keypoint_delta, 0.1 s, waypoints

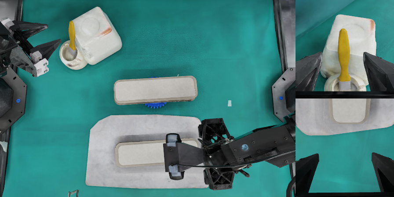R 154 671 -2, 2 100 1, -8 -1 100, 66. L -252 625 294, 67 38 63, 68 0 -73, 50. Camera 811, 0 98 20, 100 0 0

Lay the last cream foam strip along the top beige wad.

R502497500497499502501500493 L503495501498497502505498496
